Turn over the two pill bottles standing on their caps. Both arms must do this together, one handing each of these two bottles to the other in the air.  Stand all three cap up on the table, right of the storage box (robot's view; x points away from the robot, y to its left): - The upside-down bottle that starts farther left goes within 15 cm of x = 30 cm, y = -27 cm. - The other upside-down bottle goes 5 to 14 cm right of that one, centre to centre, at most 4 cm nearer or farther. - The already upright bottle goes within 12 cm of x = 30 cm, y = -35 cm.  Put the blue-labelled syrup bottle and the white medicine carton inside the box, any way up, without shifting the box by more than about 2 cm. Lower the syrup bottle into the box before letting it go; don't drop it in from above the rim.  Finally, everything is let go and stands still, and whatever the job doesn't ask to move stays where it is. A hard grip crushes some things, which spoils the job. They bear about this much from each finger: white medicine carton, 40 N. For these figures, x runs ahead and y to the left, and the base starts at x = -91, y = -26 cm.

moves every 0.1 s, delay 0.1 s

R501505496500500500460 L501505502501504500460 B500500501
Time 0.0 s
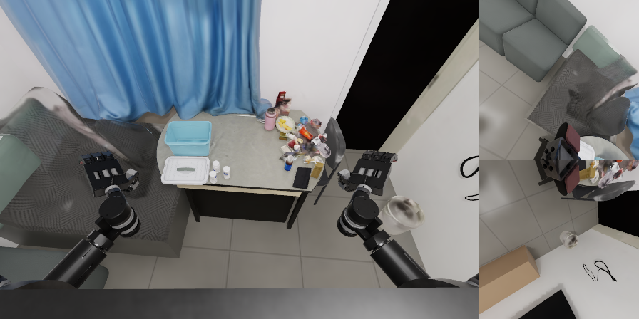C552 R626696376488564576599502514117e622650257 L374698373517564575598493484122e378649256 E500552

R502509493501500500460 L502509504501508500460
R503511491501500499487 L501511503501508501490
R503512491501500499488 L501511503502508500487
R501508494 L500507502501506500500
R501507494 L500507502500506501500
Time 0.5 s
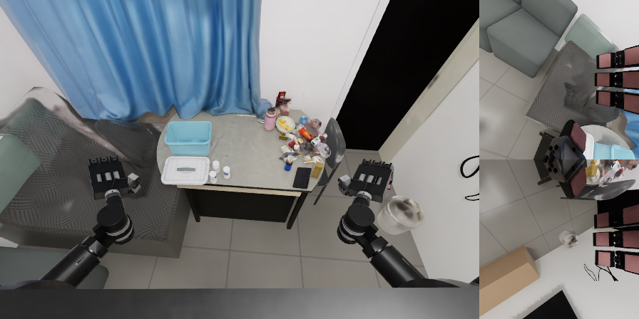C552 R627701372488563577599501514065e623650255 L376702375528562573595493470069e372649254 E500552

R502510492501500499500 L502509504501508500500
R503511491 L501510504502508500500
R502511491 L501511504502508501500
R502508494 L500507502501506501500
R502508494501500499500 L500507503500506501500
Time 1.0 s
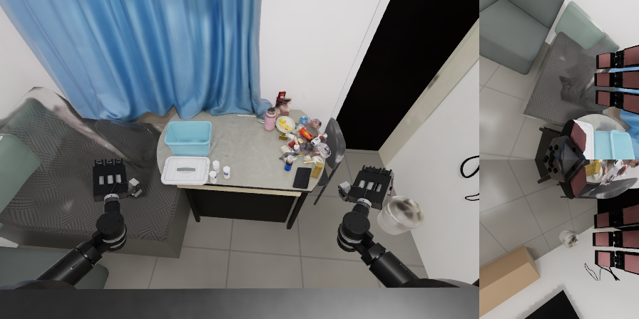C552 R629706368489562578599501514065e623651253 L377707377538560570590494457069e367649254 E500552

R502510492 L502509504501508500500
R502511491501499499500 L501510504502508501500
R503511491 L501511504501508501500
R502507493 L500507503501506501500
R502507494501500500500 L500506503501506501500
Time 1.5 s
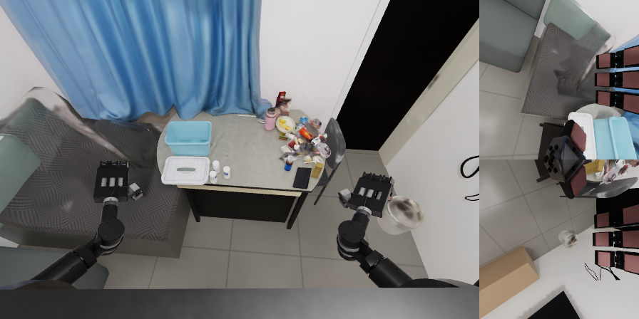C552 R630711364489561579599499515065e623651251 L378712379547558566583496444069e363647255 E500552

R502510492 L502509504501508500500
R502512491501500499500 L501510505501508501500
R502511491 L501510505502508501500e504501503
R501507494 L500506503501506500500e507503498
R502508494500500499500 L500508502500506501500
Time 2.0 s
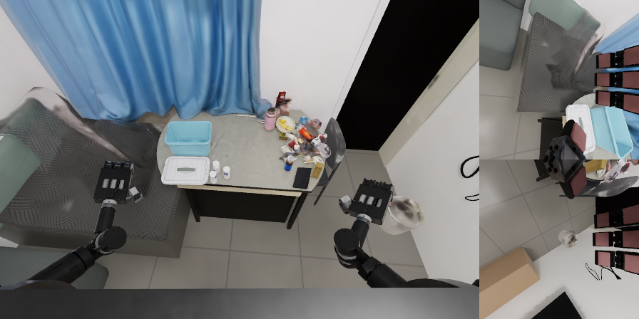C552 R631716360489559580599498515065e622652249 L380716381557557560574497433069e362647258 E500552

R502510492 L502510504502507501500
R502511491501500499500 L502510505502508501500
R503511491 L502510505501509501500
R501507494 L500506504501506501500e513502504
R501507494501500499500 L501506504501506501500e520503505
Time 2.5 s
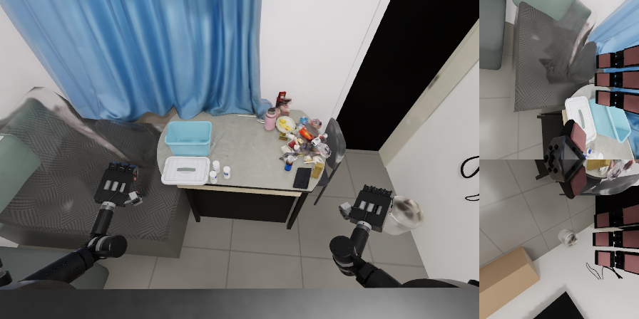C552 R632721357490558581599497514065e621653248 L381721384565555553564499423069e365647262 E500552

R502510492 L501511503501507501500
R502511492 L502510505502509502500
R502510492501500499500 L503510505502509502500e503519504
R503509494 L500509503501505501500
R502510494 L500509503501505500500
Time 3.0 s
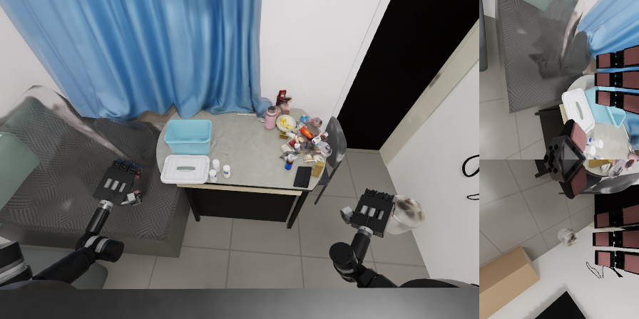C552 R638724353491557582599495515065e627656245 L386724385571555545553501415069e377651266 E500552

R502511492501500500500 L502510505502508500500e510519509
R503514491 L501514505502508501500e511523511
R504513491501500500500 L502513505502508501500
R502509494 L500509504501506501500
R502510493501500499500 L500509504501506500500
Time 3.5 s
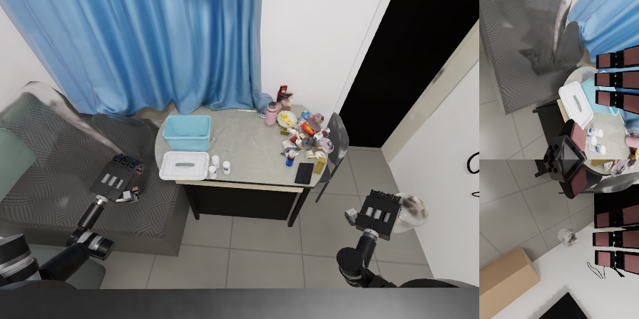C552 R637716348491555583599495514065e628654238 L386717388577554535540503408069e375647270 E500552

R503512492 L501510505502508500500e496519507
R503514491501500500500 L500513505502508501500
R503513491 L502512505501507501500
R502509494 L500509504502506499500
R501505498501500499500 L498505503502503499500
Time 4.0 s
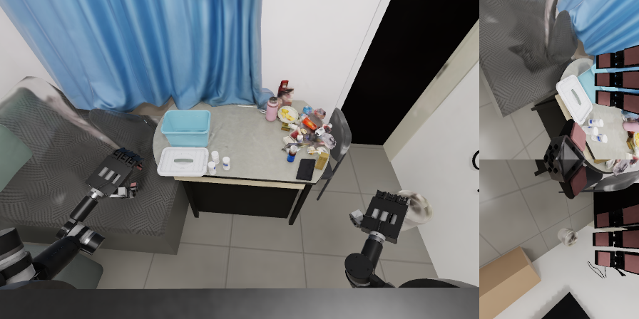C552 R636713346491554583599494515065e631657235 L385713389581553526528505404069e370648273 E500552

R502508496 L499508503502505500500
R502511492 L503508503501507501500
R502509494 L500509504502505500500
R502509495501500500500 L500509505502506499500
R502511493 L501510504501507501500
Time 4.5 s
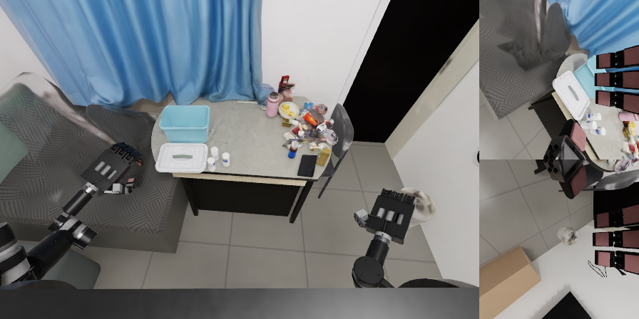C552 R634703342492553584599493514065e631652229 L384703391583553518517507402069e364643276 E500552

R501509494 L499508504502505500500
R501505497 L499505503501503499500
R502508495501500500500 L501508503501505500500
R502510492502500499500 L503508503501506502500
R502509495 L500509504502505499500
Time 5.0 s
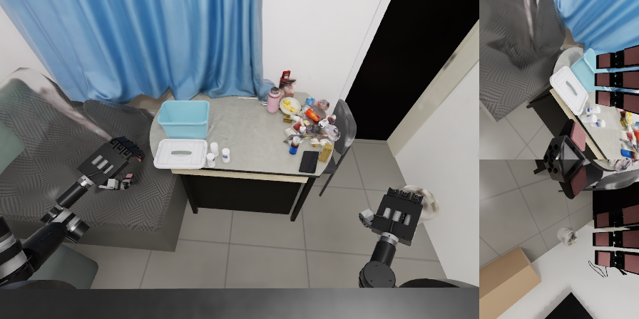C552 R637700339492551585599492514065e637655226 L386699391584554512509509401069e365644278 E500552

R502509495 L499509505502506498500
R502511494 L501509504501506501500
R501508496 L500507504502505500500
R501506497 L499506504502504499500
R502508495501500500500 L500508504501505499500
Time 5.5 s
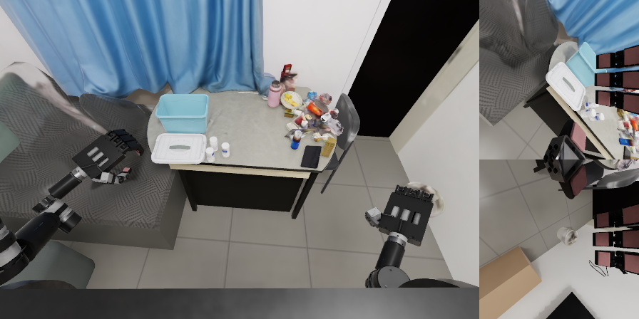C552 R638689337493551585599492513065e639652222 L388689395585552505499511401069e362640285 E500552

R502509494 L500508504501506500500
R502509495501500499500 L500508504502505500500
R501509495 L500508504502505500500
R501508495 L500508503501505500500
R501507496 L500506503501504499500
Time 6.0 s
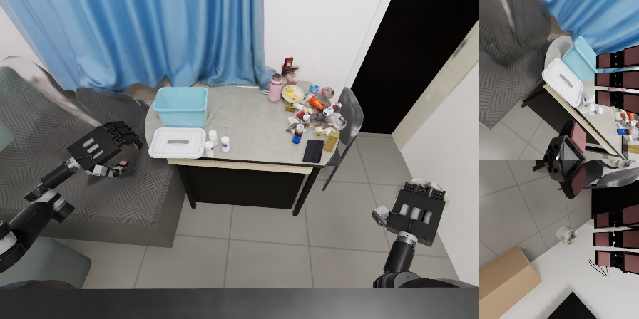C552 R642682331492550586598490515065e647652216 L391682390585553499491512401069e364637282 E500552

R501507497 L500506503501504499500
R501507497501500500500 L500506503501503500500
R501506497 L500505502501502501500
R501495497 L502498503501506500500
R501485496 L503490504503506498500
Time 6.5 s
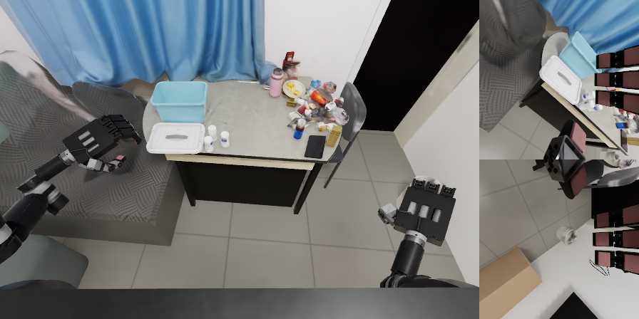C552 R645670332493550586598490514065e650649216 L395671395585552493483514402069e363632289 E500552

R501492498 L500495504503505498500e482518503
L499501503501503499500e464519491
R500502500 L498502501
R500502500e497510496 L499502500e484506493
Re497505496 Le489503495
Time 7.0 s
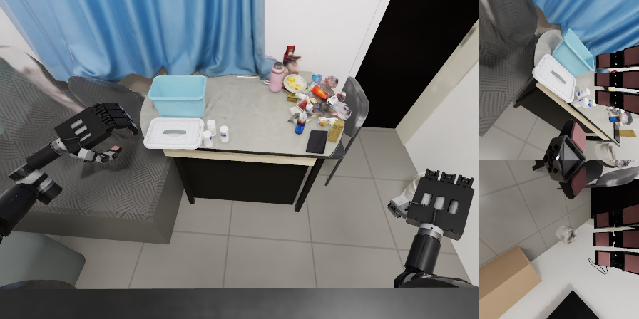C553 R636657328494550587599490513065e641646212 L387658394586551489478517404069e346626288 E500552

R500502499 L498501500
L499499500
hold
hold
hold
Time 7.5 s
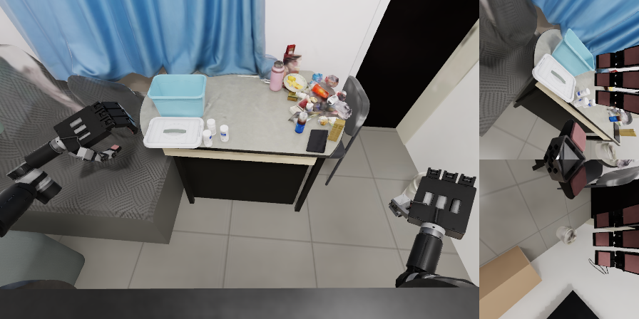C553 R636656327494549587599490513065e640646211 L386657394585551489478517404069e344625287 E500552

hold
hold
hold
hold
B505499504
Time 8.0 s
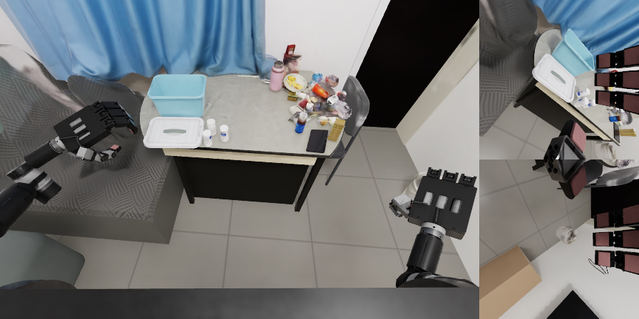C553 R636655327494550587599490513065e640646212 L386657394585551489478517404069e344625287 E500552

B510497507
B515496510
B519495513
B521494515
B521493515
B521493516
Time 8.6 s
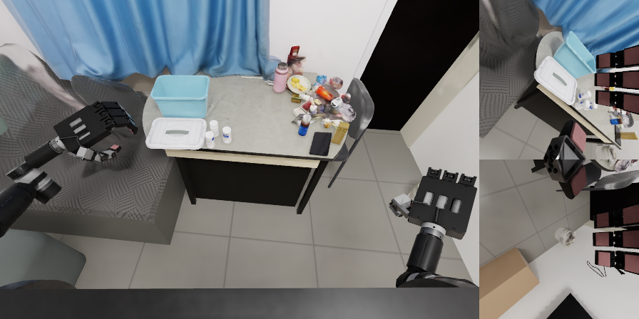C552 R641657335492550586598490515065e647648219 L390659397586551491480517403069e349627288 E500552

B521493516
B521493516
B521493516
B521492516
B521492517
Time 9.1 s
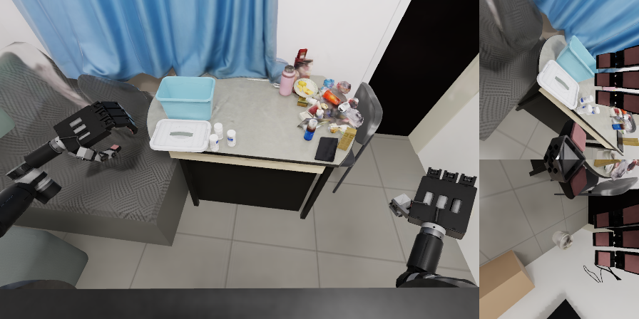C552 R641658338491550586598490515065e648649222 L390660398586551491480517403069e350627290 E500552

B522492517
B522492517
B522493516
B522493516
B521493516
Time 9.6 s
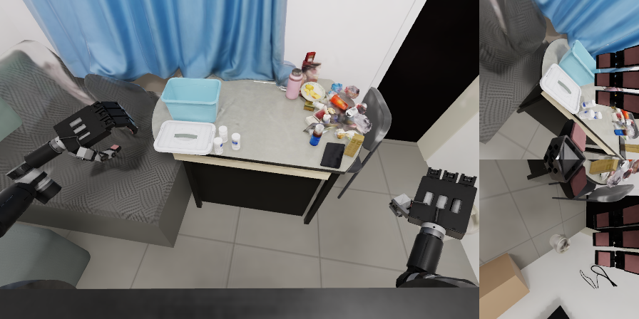C552 R638657333493550587599490514065e644648217 L388659398586551490479517404069e347627290 E500552

B521492516
B521492517
B521492517
B521492517
B521492516
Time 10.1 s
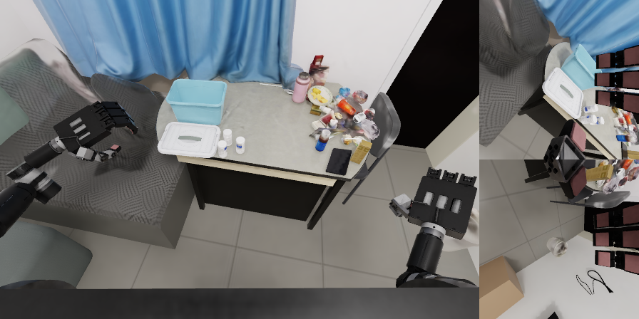C552 R640657335492550587598490514065e645647219 L389658398586551491480517404069e348626290 E500552

B521493516
B521493516
B521493517
B521492517
B521492517
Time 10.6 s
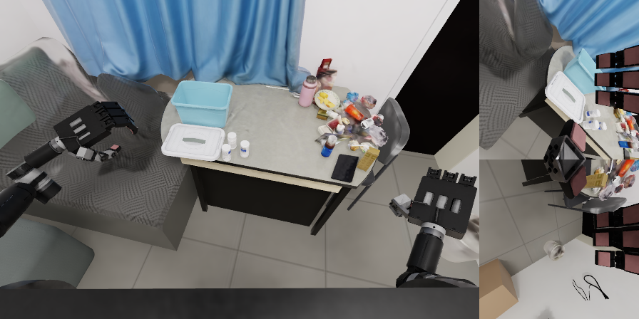C553 R640657335492550586598490515065e647648219 L389659396586551491480517403069e349626287 E500552

B521492517
B521492516
B521492516
B521492516
B521492516
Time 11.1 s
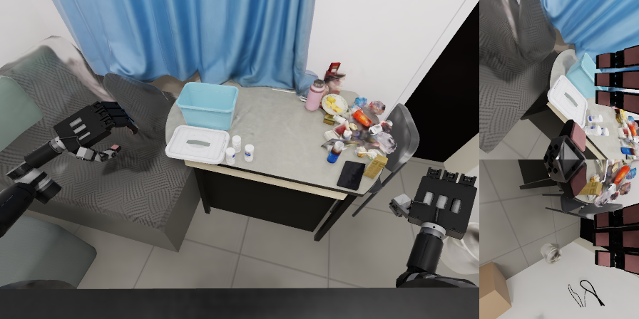C552 R641661332492550586598490515065e647652216 L390663394586551491480517403069e349631285 E500552

B521493517
B521493517
B521493517
B521492517
B521492516
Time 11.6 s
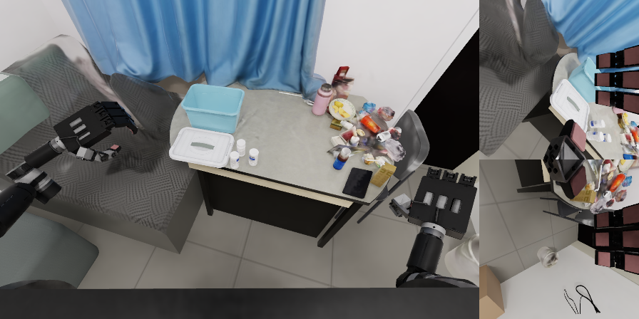C552 R640656336492550587598490515065e646646220 L389657399586551491480517403069e349625291 E500552

B521492516
B521492516
B521492516
B521492516
B521492516
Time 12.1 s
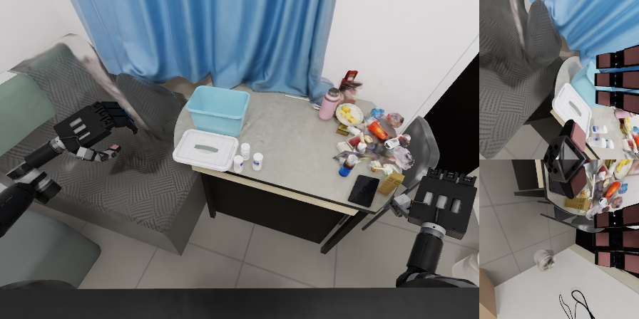C552 R638657334492550587598490514065e644648217 L388659397586551490479517404069e346627289 E500552

B521492517
B521492516
B521493516
B521493517
B521493517
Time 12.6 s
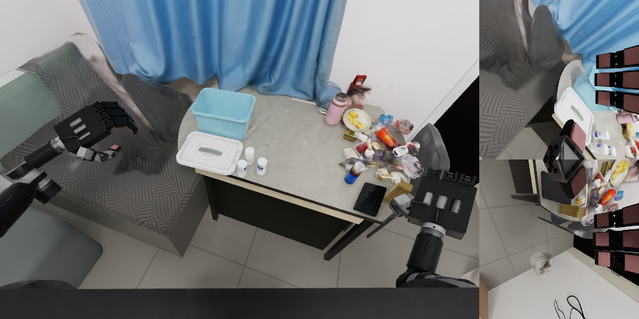C552 R639658333492550587598490515065e645649217 L389660396586551491480517404069e348628288 E500552

B521493517
B521493516
B521493516
B521493516
B521494517
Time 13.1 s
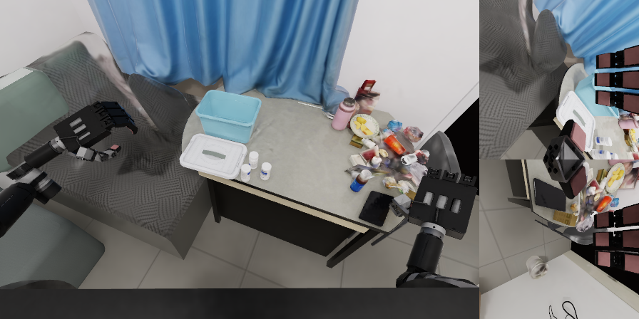C552 R639658332493550587599490514065e644648216 L388659396586551490479517404069e347627288 E500552

B521494516
B521494516
B521495517
B521495517
B521495517
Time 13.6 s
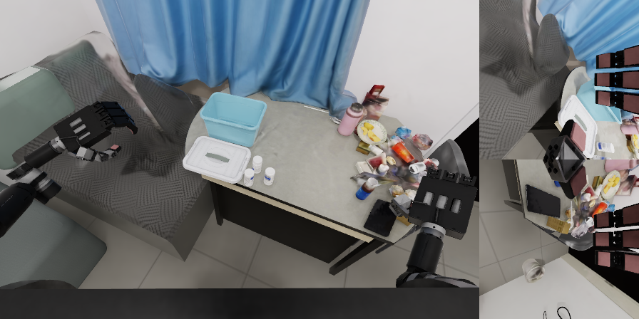C552 R641658331493550587599490514065e646649215 L390660396586551490479517404069e349628288 E500552

B522496516
B522496516
B522496516
B522497516
B522497517
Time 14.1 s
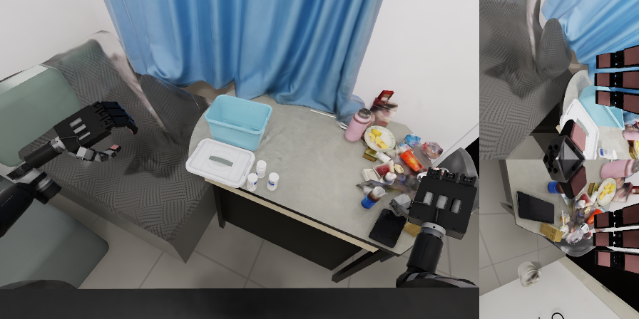C552 R638657334492550587598490514065e644648218 L388659397586551491480517404069e347627289 E500552

B522497517
B522497517
B523497517
B523497516
B523497516
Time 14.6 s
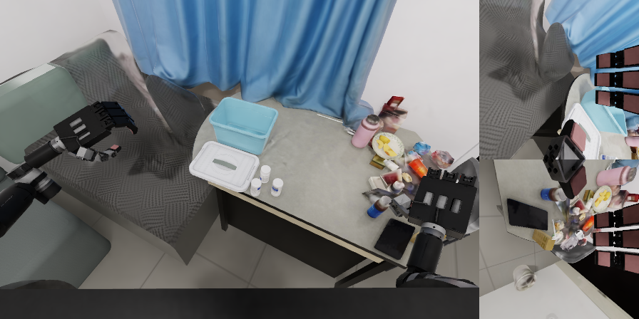C552 R638659332493550587599490514065e643649215 L387660396586551490479517404069e346628288 E500552

B523497516
B522497516
B522497516
B522497517
B522497517
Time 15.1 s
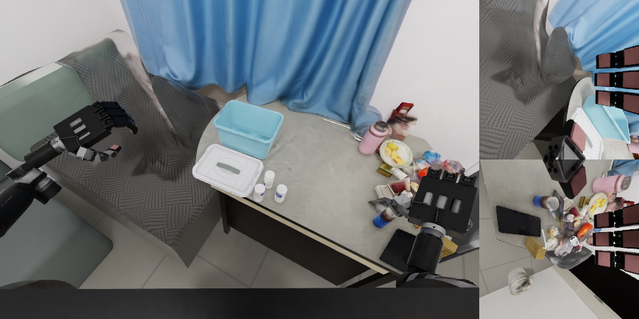C552 R638658334493550587599490514065e643648217 L388659399586551490479517404069e347627291 E500552

B523497516
B523497516
B523497516
B523497516
B522497517
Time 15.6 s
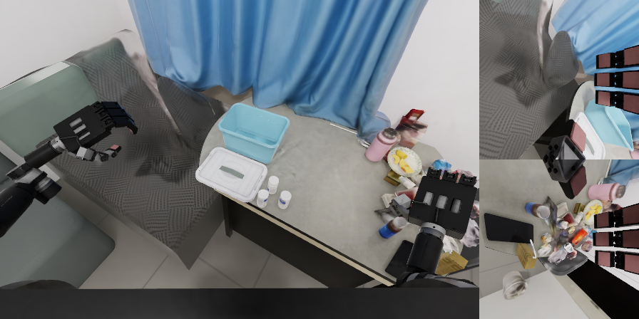C554 R639661327492550587598490515065e645652211 L388663390586551491480517404069e347631282 E500552

B522497517
B522497517
B522497517
B523497516
B523497516
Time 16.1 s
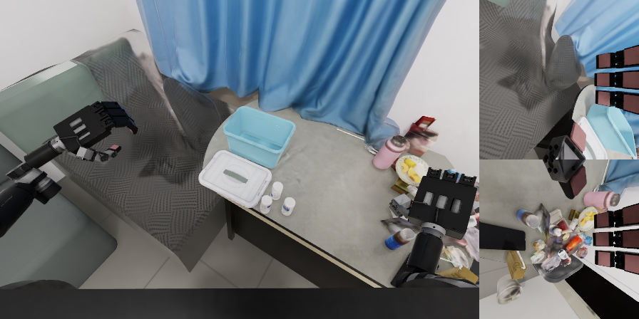C552 R638656336492550587598490514065e644647220 L387658399586551491480517404069e346626291 E500552

B523497516
B523497516
B522497517
B522497517
B522497517
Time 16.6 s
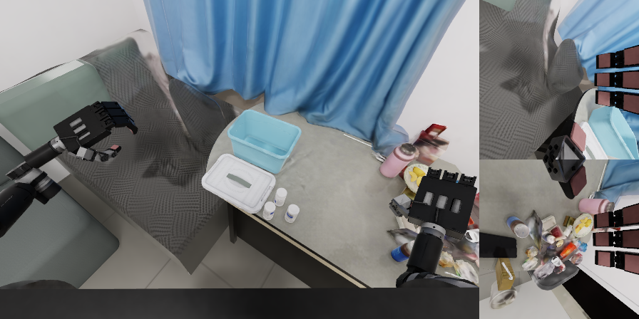C552 R638658335492550587598490514065e644648219 L387659398586551491480517404069e347627290 E500552

B522496516
B523496516
B523496516
B523496516
B523497517
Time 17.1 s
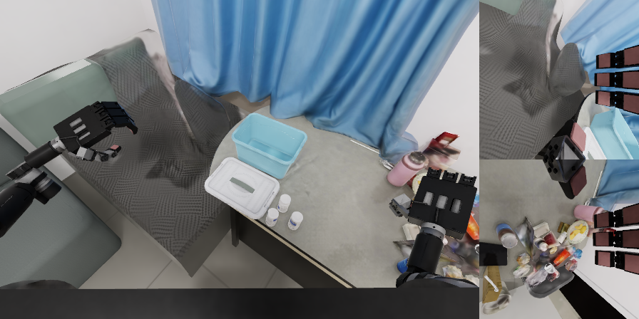C552 R639658332492550587598490514065e644648216 L388659396586551490479517404069e347627288 E500552

B523497517
B523497516
B523497516
B523497516
B522496516
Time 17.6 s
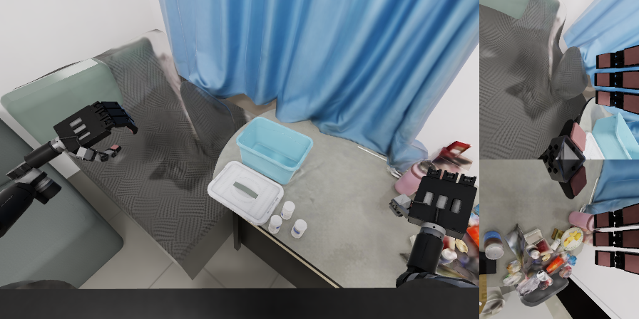C552 R644656335492550587598490515065e650647219 L393658398586551491480517404069e353626290 E500552

B522496517
B522496517
B523497517
B523497517
B523497516
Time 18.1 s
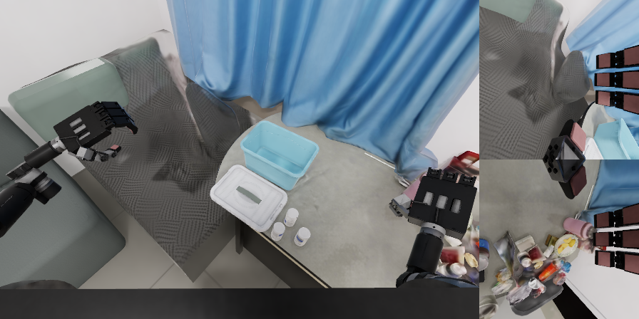C553 R640658334492550586598490515065e646648218 L389659396586551491480517403069e349627287 E500552

B523497516
B523496516
B523496516
B523496517
B523496517
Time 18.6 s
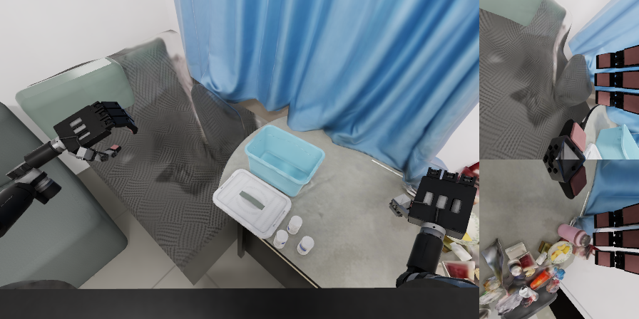C552 R634658340490550586598490517065e643648224 L382659398586551492482517403069e344627289 E500552

B523496517
B523496516
B523496516
B522497516
B522497516
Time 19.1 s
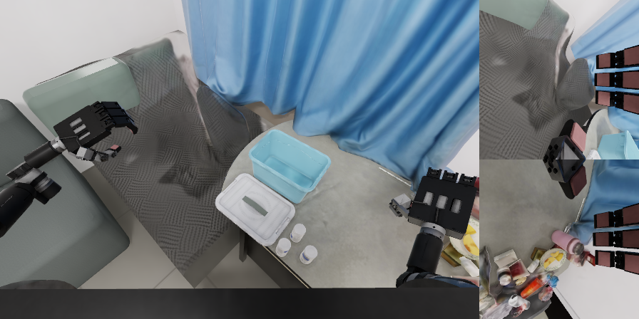C552 R639657335492550587598490515065e645647219 L388658397586551491480517404069e347626289 E500552

B522497516
B523496517
B523496517
B523496517
B523496516
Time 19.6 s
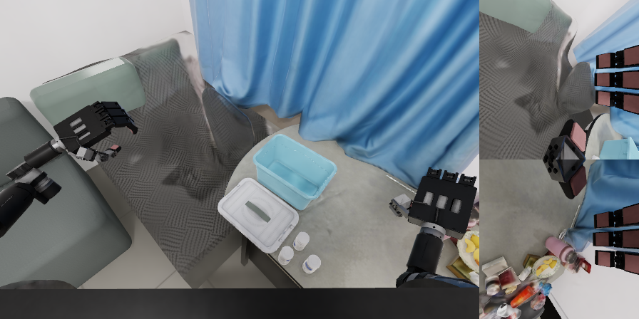C552 R642656332492550587598490515065e648646216 L391657395586551491480517403069e350625286 E500552

B523496516
B523496516
B523496517
B523496517
B523496516
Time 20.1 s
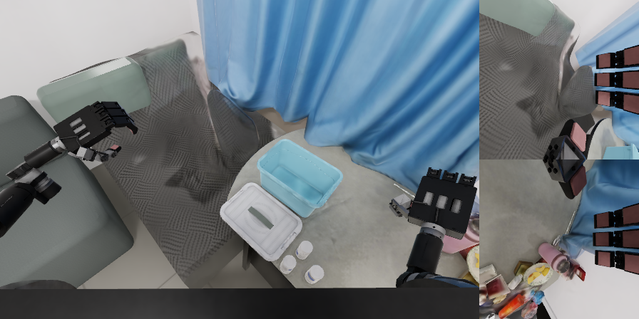C552 R637652331492550587598490515065e643643215 L387654394586551491480517404069e346621286 E500552

B523496516
B518497513
B513498509
B508500506
B505500504
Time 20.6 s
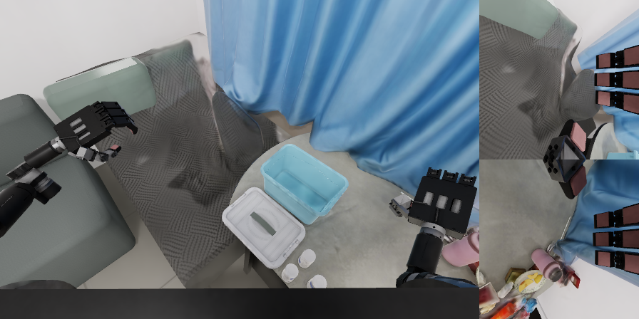C553 R642661334492550587598490515065e648652217 L391663396586551491480517403069e351631287 E500552

hold
hold
hold
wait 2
R507509495498503500500e498501498
R527530479490512499500e493502495
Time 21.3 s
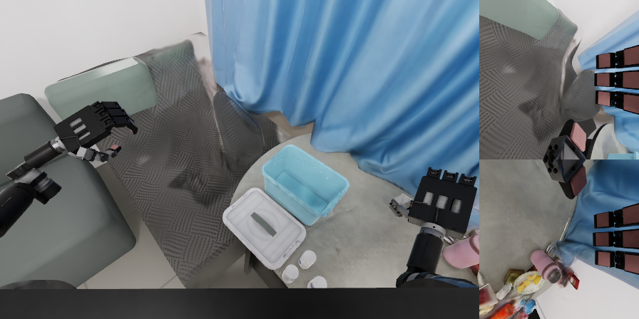C553 R644663332494551586599490513065e647652216 L392663396586551491480517404069e351631287 E500552

R548555454478522497500e486503491
R557573426468529498500e480503487
R551577400462532500500e476502484
R537573377457533502500e474501483
R517559370456530504500e476500483
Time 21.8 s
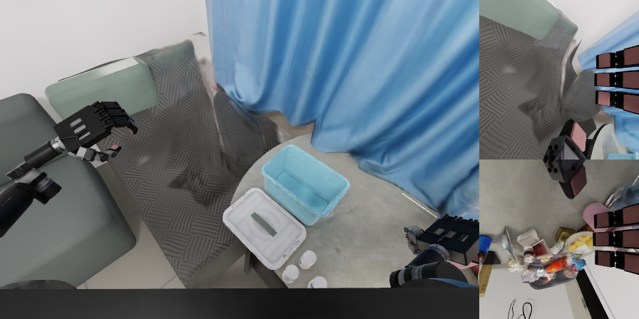C553 R670699287530590531593479469065e638653210 L392663396586551491480517404069e351631288 E500552

R499541379460526506500e478499485
R490524404468520507500e482499489
R490511443481512505500e489499493
R495504479493504502500e496500498
R499501496
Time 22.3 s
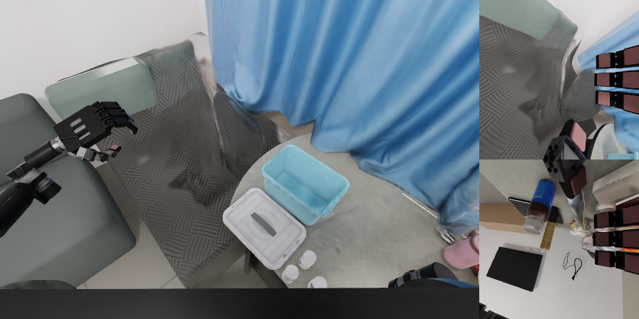C553 R669711245524594477583468455065e630653205 L392663396586551491480517404069e351631288 E500552

hold
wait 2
R499512501e497502504
R497532501e493505509
R496534500e493505510
R497516499e496503505
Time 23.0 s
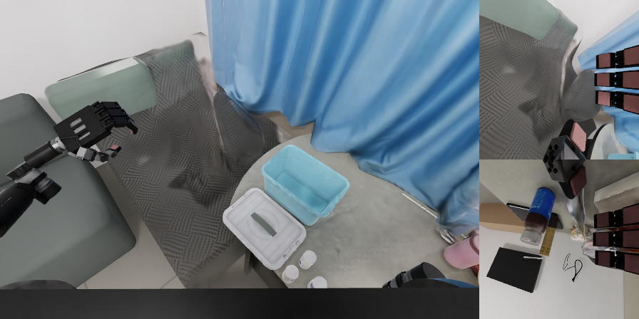C553 R668720245524594477583468455065e628653207 L392663396586551491480517404069e351631287 E500552

R499503500
hold
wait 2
R497500503
R494499505
R493500506
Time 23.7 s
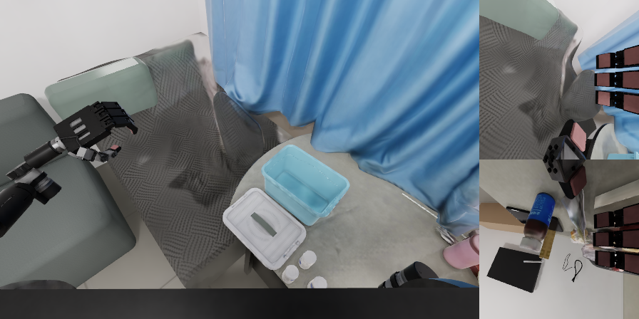C553 R667720246524594476583467455065e627654208 L392663396586551491480517404069e351631288 E500552

R493500507
R493501507
R493501506
R493501506
R493501506
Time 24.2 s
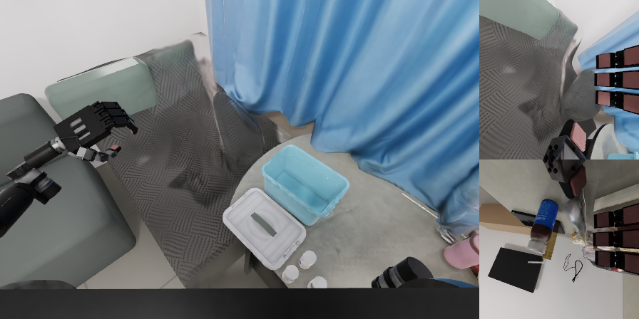C553 R663720249524594476583467456065e624655211 L392663396586551491480517404069e351631288 E500552

R493501506
R493501507
R493501507
R493501506
R493501506
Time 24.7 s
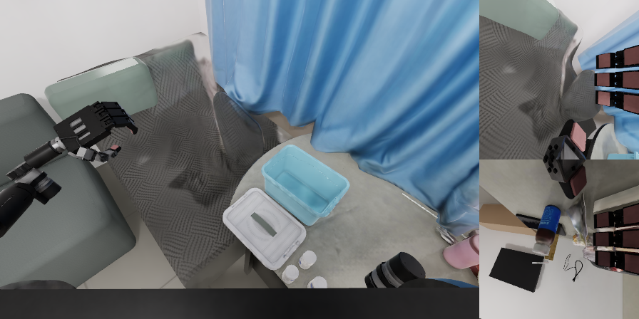C553 R660720252524594476583467456065e622656214 L392663396586551491480517404069e351631287 E500552

R493501507
R493501507
R493501506
R495501504
R496500504
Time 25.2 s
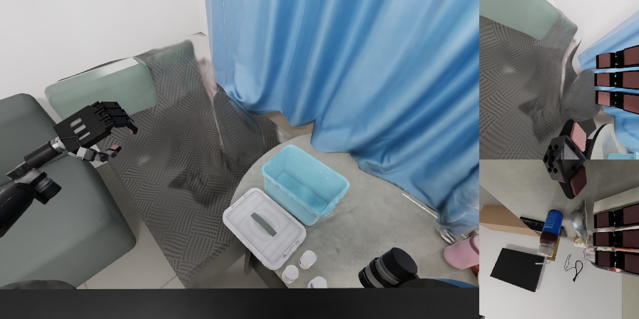C553 R656721255524594476583467456065e619657217 L392663396586551491480517404069e351631287 E500552

R496500504
R497500503
R498497501
R499493501
R500493500
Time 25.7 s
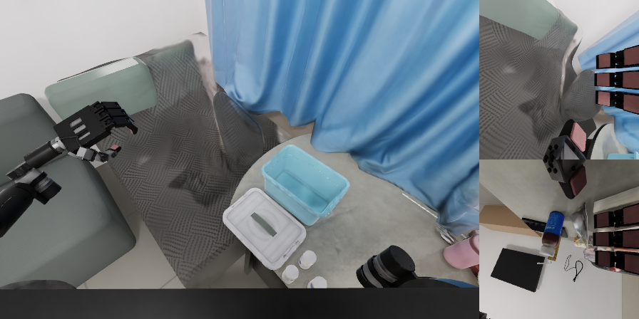C553 R655719256524594476583468456065e619657218 L392663396586551491480517404069e351631287 E500552

R501493500
R501493500
R501494500
R500497500
R500500500
